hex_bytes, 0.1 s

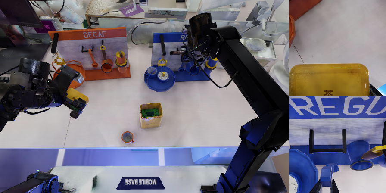R 182 520 472, -4 85 52, 100 0 6, 9. L -229 518 272, 23 87 43, 86 3 -51, 83. Camera 716, 2 88 48, 100 -2 0

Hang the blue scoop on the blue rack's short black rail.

7FB805803800800800FFF800800800800800800381
